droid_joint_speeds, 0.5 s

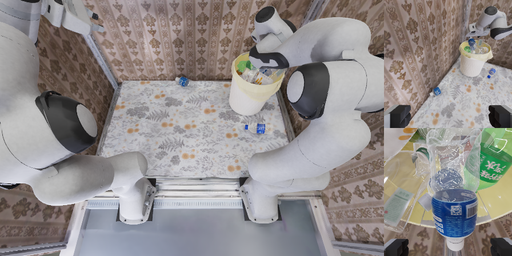R joints -10 2 7 -121 -42 137 -55, 605 -389 359, 32 -47 -82, 82 57 -1, 78. L joints 17 -20 5 -112 -47 95 133, 478 355 600, 34 -66 -66, -89 -46 1, 77. Camera -169 6 952, 49 2 -87, 0 -100 -3

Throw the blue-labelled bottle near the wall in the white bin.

[0.00, -0.01, 0.03, 0.02, 0.04, -0.03, 0.01, 0.00, 0.00, 0.00, 0.00, 0.00, 0.00, 0.00, 0.00, 0.00]
